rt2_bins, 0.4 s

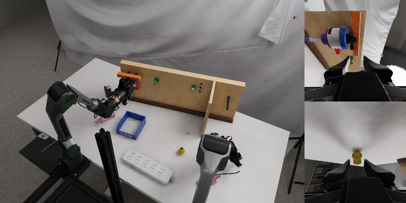R 436 -346 39, 51 -48 -71, 68 73 0, 41. L 413 250 227, 100 -1 1, -1 0 100, 39. Camera -314 -331 1018, 60 38 -70, 53 -85 0

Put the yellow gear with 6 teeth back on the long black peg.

0 128 128 128 128 128 128 153 128 128 128 128 128 128 153
